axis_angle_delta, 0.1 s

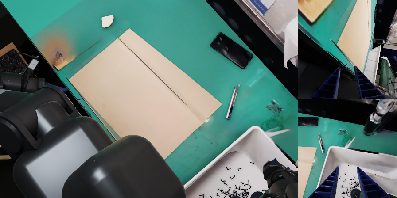R 420 -271 275, 56 15 -82, 26 -97 0, 42. L 27 396 30, 72 -53 -46, 37 -27 89, 34. Camera 142 7 1149, 11 13 -98, 78 -63 0

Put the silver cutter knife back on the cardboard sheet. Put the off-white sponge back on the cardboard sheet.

right position: 0.0 0.0 0.0; rotation: -0.26 -0.28 -0.92 0.1; gripper: 4.2
left position: 0.0 -0.1 0.1; rotation: -0.76 -0.59 -0.28 0.1; gripper: 3.4
